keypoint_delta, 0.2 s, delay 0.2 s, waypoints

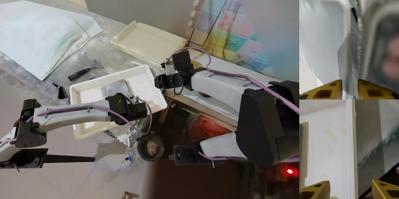R 61 517 364, -47 77 43, 88 34 34, 43. L -160 566 261, -31 71 63, 32 70 -64, 15. Camera 615, 0 89 46, 100 0 0

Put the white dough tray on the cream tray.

R500499501505502501497498498 L495494499495489511504509492
